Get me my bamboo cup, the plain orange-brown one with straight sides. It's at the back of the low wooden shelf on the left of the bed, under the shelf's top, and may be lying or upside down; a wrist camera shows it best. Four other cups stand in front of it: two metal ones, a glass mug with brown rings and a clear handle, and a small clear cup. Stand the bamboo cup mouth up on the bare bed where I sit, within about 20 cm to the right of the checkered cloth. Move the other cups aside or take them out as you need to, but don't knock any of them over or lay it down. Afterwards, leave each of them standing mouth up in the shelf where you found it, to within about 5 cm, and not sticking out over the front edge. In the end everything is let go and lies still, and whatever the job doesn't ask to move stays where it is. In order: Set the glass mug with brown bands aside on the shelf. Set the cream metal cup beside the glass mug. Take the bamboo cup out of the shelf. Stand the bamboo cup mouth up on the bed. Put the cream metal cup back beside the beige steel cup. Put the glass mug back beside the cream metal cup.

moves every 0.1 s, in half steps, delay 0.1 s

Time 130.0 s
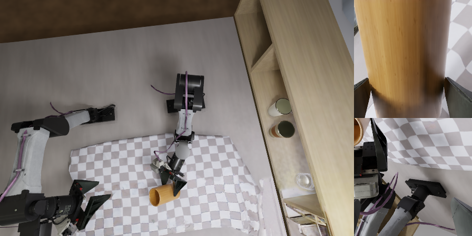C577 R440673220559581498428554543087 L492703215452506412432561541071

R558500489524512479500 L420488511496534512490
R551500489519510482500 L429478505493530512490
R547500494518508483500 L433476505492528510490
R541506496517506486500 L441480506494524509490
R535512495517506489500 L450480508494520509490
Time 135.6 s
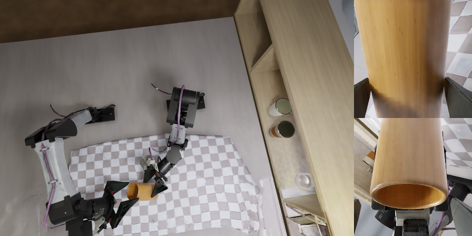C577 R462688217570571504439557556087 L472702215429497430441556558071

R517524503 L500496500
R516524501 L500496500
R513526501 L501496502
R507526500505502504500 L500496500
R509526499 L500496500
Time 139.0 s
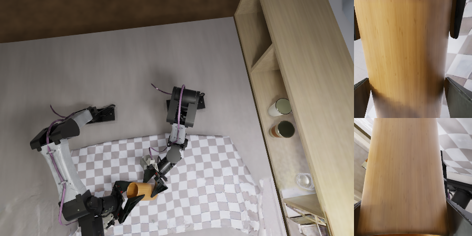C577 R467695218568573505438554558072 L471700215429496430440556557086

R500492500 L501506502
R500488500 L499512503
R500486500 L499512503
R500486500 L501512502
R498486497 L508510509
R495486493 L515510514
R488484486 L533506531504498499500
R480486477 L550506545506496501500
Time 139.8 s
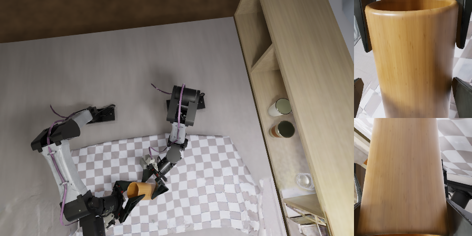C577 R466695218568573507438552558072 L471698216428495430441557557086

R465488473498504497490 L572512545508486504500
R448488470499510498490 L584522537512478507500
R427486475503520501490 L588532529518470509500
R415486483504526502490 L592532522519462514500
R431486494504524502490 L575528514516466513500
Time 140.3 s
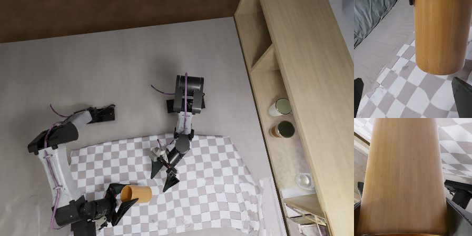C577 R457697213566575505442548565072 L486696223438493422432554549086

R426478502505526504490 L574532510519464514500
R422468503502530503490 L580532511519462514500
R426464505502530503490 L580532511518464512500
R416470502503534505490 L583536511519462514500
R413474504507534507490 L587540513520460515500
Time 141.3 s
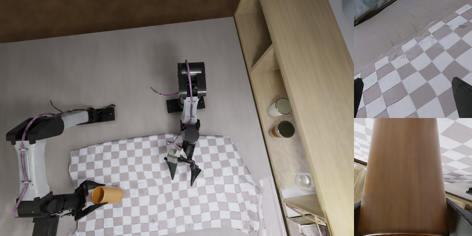C577 R424698211556582492470530591072 L513695225478494403409539518086

R415482507508534509490 L586540519519460516500
R422482510507532507490 L580538521517462515500
R418482508506534508490 L580538521517460515500
R416482509507534510490 L584540520517460515500
R422482510507532510490 L581538520516462513500
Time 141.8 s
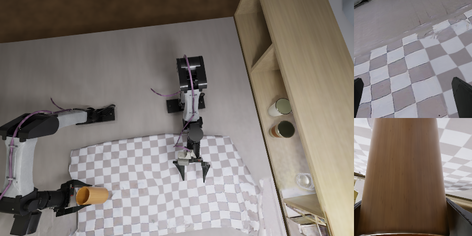C577 R408699211550586488488520597072 L527697226500500400405531500086

R418482508507534510490 L581532520515462514500
R414482505505534511490 L583526518513460515500
R420480504505532511490 L579518513509462513500
R415478500503534512490 L583512511509460513500
R413476497505536514490 L586512512509460513500
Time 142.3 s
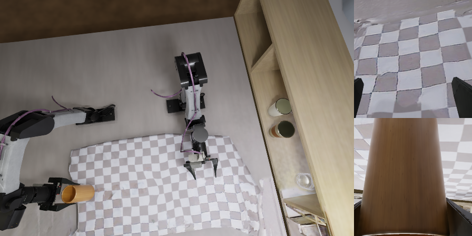C577 R393701212542590487508511599072 L540700229522508403405525481086

R416476494503532512490 L579510513508462512500
R412482495506534513490 L579510516506462513500
R409490494509536513490 L582514521507460514500
R416498497510534510490 L578514522506462513500
R411502498512534511490 L576514530505460511500
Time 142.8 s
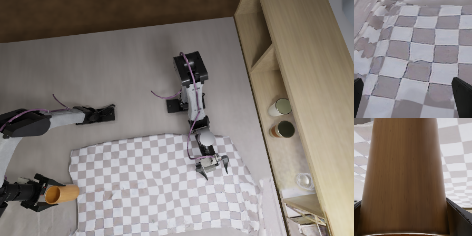C577 R377699211533593485528506596072 L554700231542513410410519461086

R408500497512536511490 L578518539505460511500
R413498497511532512490 L571520541504462509500
R415504500511532512490 L574518551503460508500
R415510500511530512490 L573522561503458508500
R425510500510526510490 L567524559503462508500
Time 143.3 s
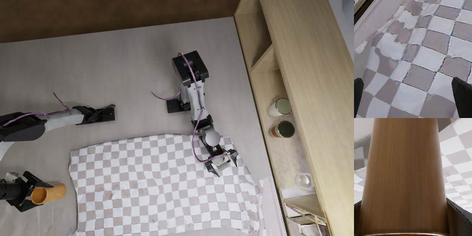C577 R363701210526596486543501590072 L565700238558515420419516444086

R433520502507522510490 L561532568503464508500
R442526503505516507490 L557542580503464508500
R446530503503514505490 L555548588505464507500
R450538501502510506490 L552552593505464507500
R457540501501508504490 L548554595505464507500
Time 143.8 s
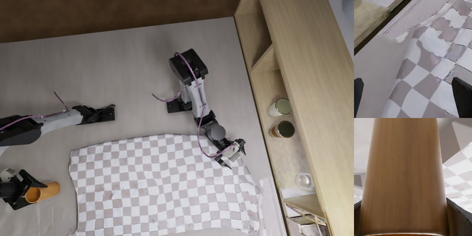C577 R354707210523597488552499586072 L577701250574513434432513427086

R462544504501504504490 L546554599503464508500
R474538511 L530548576505474507500
R481536515 L530548576505474507500
R486532515 L534548581503472508500
R486534512 L539556597504468509500
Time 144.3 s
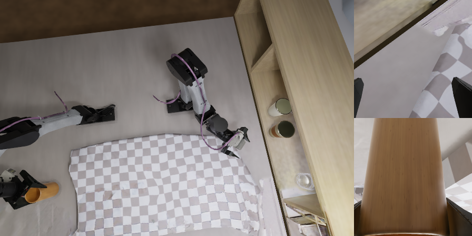C577 R350713209521597486553500585072 L586703266586510450449510415086

R487530513 L525554575504476509500
R487526513 L524558573505476511500
R489520512 L528562580505474511500
R489518512 L536568594506468513500
R490516514 L521564573507476514500
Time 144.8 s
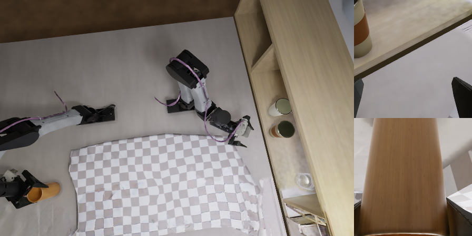C577 R349715209521597487553500585072 L594705278593507464463507407086

R490514514 L518564572507478514500
R489512512 L523560579503474512500
R489512512 L529566592505470514500
R491508511 L516564569506478515500
R494506509 L514560570503480515500
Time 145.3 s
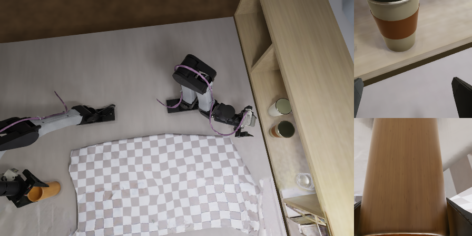C577 R349716210521597487553500585072 L601709292598507481480505402086

R494506509 L519558577502476513500
R494506509 L524564588500472514500
R493506507 L514560563501480516500
R493506507 L518552558500482514500
R493506507 L526542555500484510500
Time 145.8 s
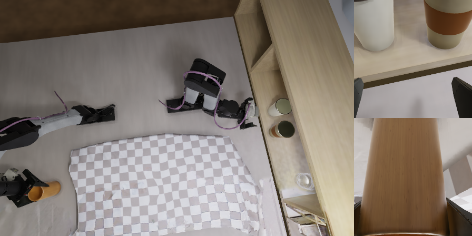C577 R349717210521597487553499585072 L606713304599510495495503400086

R493506507 L530540555498482508500
R493506507 L524540546498486508500
R493506507 L517538535498490508500
R495504506 L517536525501494509500
R496504505 L516534516501496509500
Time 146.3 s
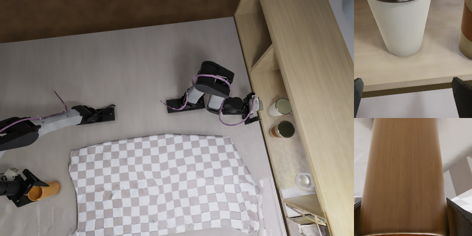C577 R348717210521597487553500585072 L612716312599509504504501400086

R498504504 L516532513501498509500
R498502504 L513534513501498509500
R498502504 L512534511502500511500
R498502504 L512536511502500511500
R498502504 L512536511502500511500
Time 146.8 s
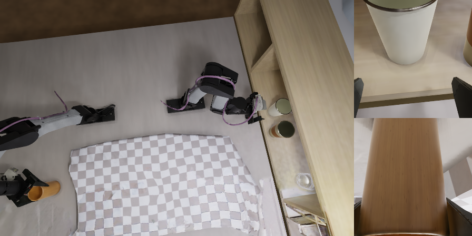C577 R348717210521597487553500585072 L616715313600508505505501400086

R498502504 L505540511503498512500
R498502504 L500538510502498511500
R498502504 L495538511503498512500
R498502504 L495538511503498512500
R498502504 L495534511502498511500
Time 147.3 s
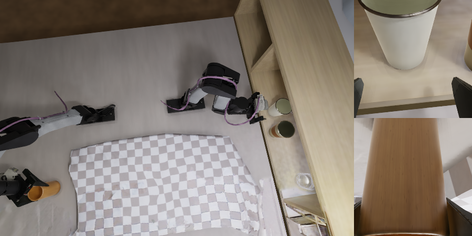C577 R348717210521597487553500585072 L617716313600509505505501400086

R499502503 L495534511502498511500
R499502503 L495536511502498511500
R499502503 L495536511502498511500
R499502503 L493536512502498511500
L495534511502498511500
R499502503 L495534511502498511500
R499502503 L495534511502498511500
R499502503 L495532511504498509500
L495532511502498511500
L495528511503498508500
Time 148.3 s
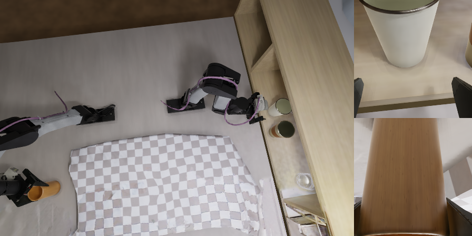C577 R348717210521597487553500585072 L617717313599510505505501400087

L495524511502498506500
L495524511503498508500
L495522511502498506500
L496520508502500506500
L496520508502500506500
L496520508502500506500
L496520508502498506500
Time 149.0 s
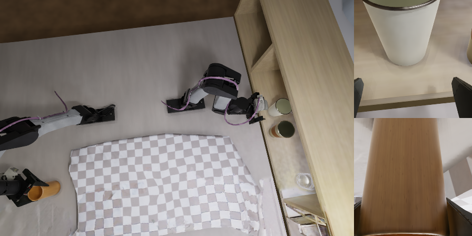C577 R348717210521597487553500585072 L617718313599510505505501400087

L494520509502498506500
L496520508502498506500
L496520508502498506500
L496520508502498506500
L494520509502498506500
R499502503502500499517 L504522509502498506500
R499502503502500499517 L514520510502498503500
R498500501500500500515 L538518510503500501491
R504490488492502496500 L556516510502500496491
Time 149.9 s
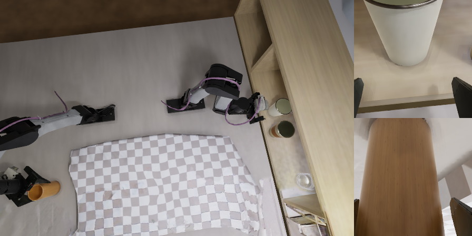C577 R347719213518598492553497585087 L622719314599510506506501400081

R508484483490502492500 L562514509502502496494
R508480480489502491500 L553516507504502495500
R509478477487502492500 L539514505
R507478476487502492500 L529516504504502499500
R509478477487502492500 L525514505
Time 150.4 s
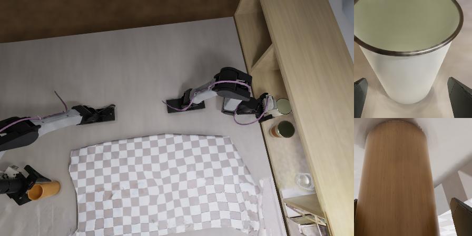C577 R347720214517598493553496585087 L632719315600505506506500400078

R509478477487502492500 L522516507504502499500
R510478476487502492500 L519518506
R510478476486502490500 L516520506
R510478476486502490500 L511516505
R510478476486502490500 L511518505504500502500
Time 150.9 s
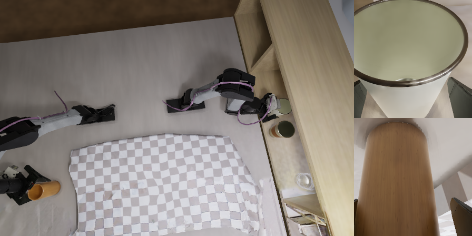C577 R347720214517598493553496585087 L636718315600502505505500400078

R510478476486502490500 L512524507505500504500
R510478476486502490500 L510524508505500504500
R510478476487502492500 L505516507
R507480478488500493500 L502516506
R504482481489500495500 L499516506
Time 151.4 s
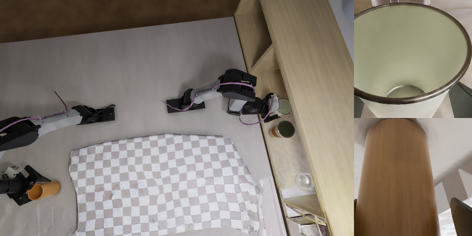C577 R348720213519598492553497585087 L638719315600501505505500400078

R502482482491500497500 L499516506
R502482482491500497500 L499518506
R500482483491500497500 L499518506
R500482483491500497500 L499518506
R500482483491500497500 L499516506
R500484483491500497500 L499516506
R500484483492500498500 L498514504
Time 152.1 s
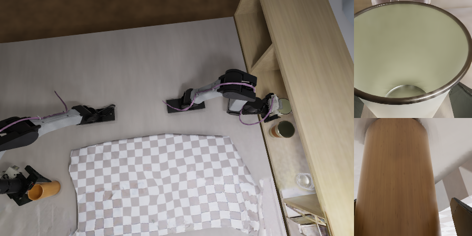C577 R348720213520598492553497585087 L638719315600502505505501400078

R500484483492500498500 L498512504
R500484483492500498500 L498512504
R500484483492500498500 L498510504
R500484483492500498500 L498510504
R500484486493500497500 L498510504
R500490490 L498510504
R501494494 L498510504
L498510504
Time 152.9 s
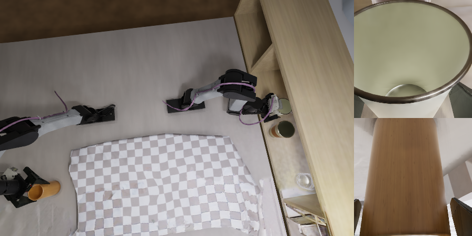C577 R347717211520597488553500585087 L638720315600502505505502400078

L498508501
L498504501
hold
hold
R503504501
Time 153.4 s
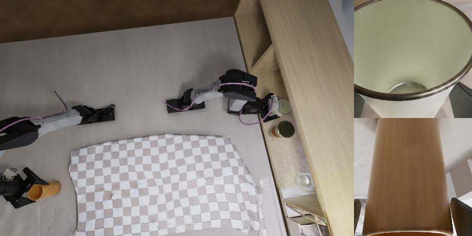C577 R347717210520597487553500585087 L638721315600503505505502400078

R501506502
R501506502
R501506502
R501506502
R501504502
R501504502
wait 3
L497502499500500500494
L498502501500500500494
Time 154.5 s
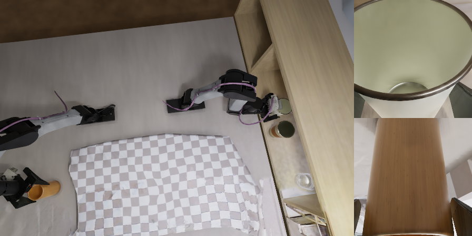C577 R347717210520597487553500585087 L638720316600502505505502400074

L498504501501500502487
L498504501501500502487
L497504499501500502487
L497504499501500502487
L497504499501500502494
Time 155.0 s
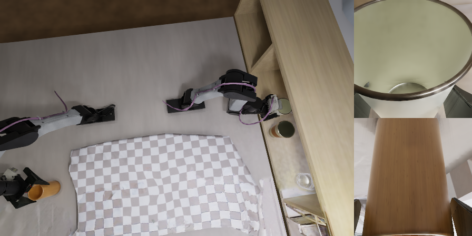C577 R347717210520597487553500585087 L638720316600502505505502400064

L497504499501500502494
R501492502 L504494499499500498494
R501482502 L511486498499500496504
R499456498 L507472495498500494500
R495434493 L503460493498500489500
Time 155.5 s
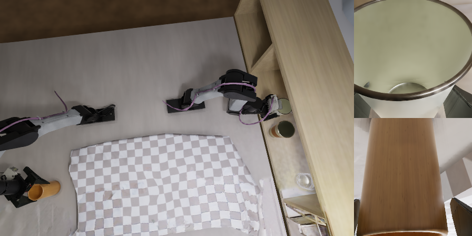C577 R348714212522597490553497584087 L638720316600502505505502400064

R493432493494498509500 L473456492498500494500
R491442494495496513500 L442456493498500497500
R496452501499494516500 L427454496
R494454502499490523500 L426454490498498497500
R490458507500486529500 L422456488
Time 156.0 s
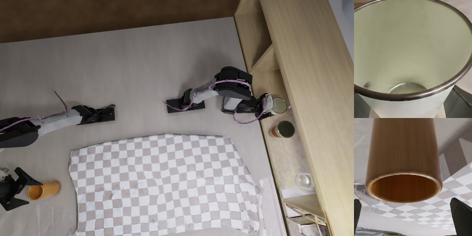C577 R347706211518598490553499585087 L625719315600506504504503400064

R494456509501482533500 L421454491497498495500
R493450512498478540500 L420460489497496495500
R491442516497476546500 L421460484497494495500
R492442517497480541500 L437468482497494495500
R490448521501480543500 L450472466497490495500
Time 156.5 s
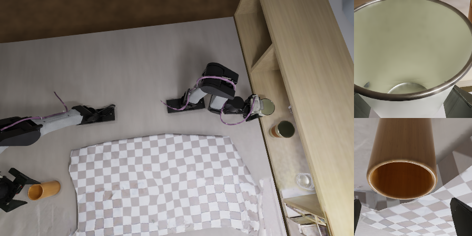C577 R347700213501600493542506591087 L610715311600507504503504400064

R489456522504478548500 L459476451498486497500
R492468520504482538500 L471478462495488496500
R492464520503482537500 L489474466495480493500
R489464522503482537500 L501476456494478492500
R489462522503482539500 L510476430493480490500
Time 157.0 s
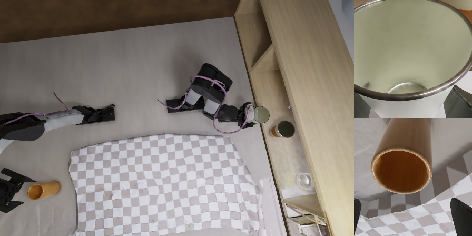C577 R346697215483598495530510595087 L606714298600507506506506400064

R493458522503482539500 L516480428493478493500
R491458523503482539500 L516484431494476495500
R490460521502482538500 L515482429493476493500
R489466520501486530500 L511484452493480493500
R491470518503490525500 L509486450494480495500
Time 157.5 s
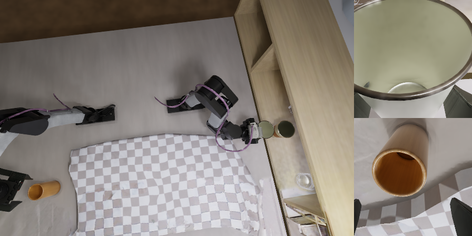C577 R346694217468595494519512597087 L609713283599504513512506401064

R494472516500492522500 L511488442495480496500
R496474515500492522500 L513486421494482495500
R496472512498494518500 L509484443494484495500
R498474511499496516500 L517486447494482495500
R497476509496498512500 L527486443495480496500
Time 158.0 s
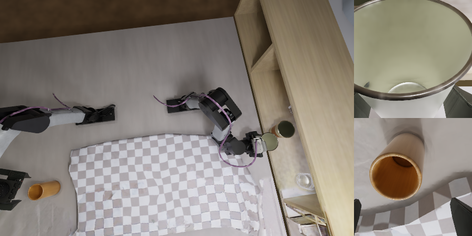C577 R345693218462593495515511598087 L613713270598503522522506403064

R498478508496498512500 L529488436495482496500
R498478508495498511500 L540486446494480495500
R498476508495498511500 L556488457493476493500
R500476507497498509500 L556490469495478493500
R501476509497498509500 L562492484497478495500
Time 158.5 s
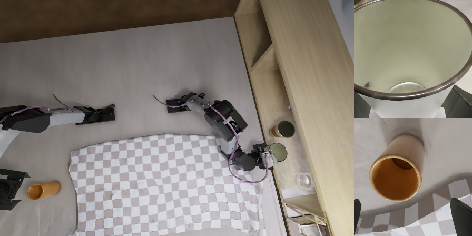C577 R345693218462592495515511598087 L622713259595501530530503405064

R500476507495498511500 L574490498498476497500
R500476507495498511500 L585488505495474496500
R501476509497498509500 L561488504494480495500
R500476507497498509500 L557488509494480495500
R500476507495498511500 L564490512495480496500
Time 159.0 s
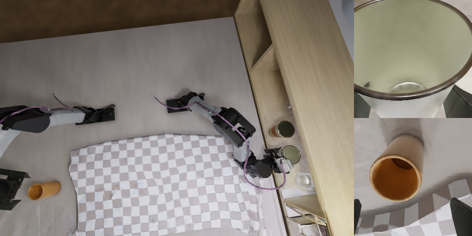C577 R345693218462592495515511598087 L636714259591499542542501409064

R500476507495498511500 L573490515495478496500
R500476507497498509500 L573492535495476496500
R501476509497498509500 L565494545496476498500
R500476507495498511500 L556496546498476497500
R500476507495498511500 L544498540498480497500
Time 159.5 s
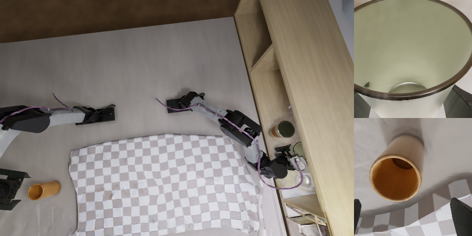C577 R345693218462592495515511598087 L652715267583499556556501417064

R500476507497498509500 L531504532500484500500
R501476509497498509500 L522504526500488500500
R500476507495498511500 L516498516497490499500
R500476507495498511500 L511500509498494501500
R500476507497498509500 L508500504
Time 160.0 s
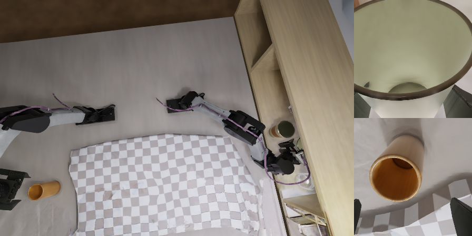C577 R345693218462592495515511598087 L655718271580500560560505420064

R500476507497498509500 L506504501495496496500
R500476507495498511500 L506506501498496497500
R500476507495498511500 L506504501498496497500
R500476507497498509500 L506502501
R501476509497498509500 L506506501
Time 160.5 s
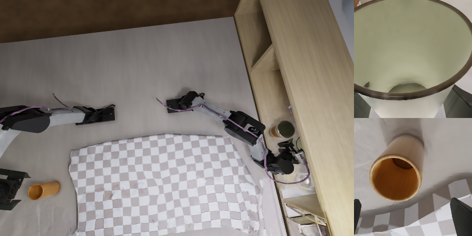C577 R345693218462592495515511598087 L656720272580500560560505420064

R500476507495498511500 L504506502
R500476507495498511500 L504506502
R501476509497498509500 L502506503
R500476507497498509500 L502506503
R500476507497498509500 L502506503
R500476507495498511500 L502506503
R500476507495498511500 L502506503
R500476507497498509500 L502506503
R500476507497498509500 L502506503
R500476507495498511500 L501506504
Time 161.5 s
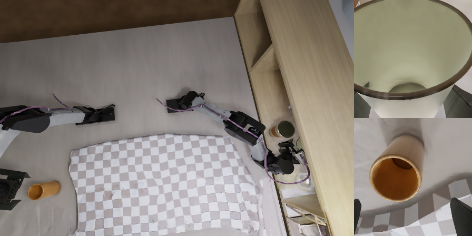C577 R345693218462592495515511598087 L656720272579499561561504421064

R500476507495498511500 L499506503
R500476507497498509500 L499506503
R500476507497498509500 L499506503
R500476507495498511500 L499506503501498502517
R500476507495498511500 L499506503501500502517
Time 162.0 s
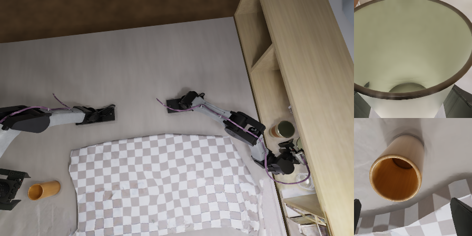C577 R345693218462592495515511598087 L656721272579500561561504421074

R501476509497498509500 L498502501501500502512
R500476507497498509500 L499492498
R500476507495498511500 L499490498
R500476507495498511500 L499492498
R501476509497498509500 L490484490
R500476507497498509500 L480476482
R500476507497498509500 L461468461498508501500
R500476507495498511500 L445460448498514501500
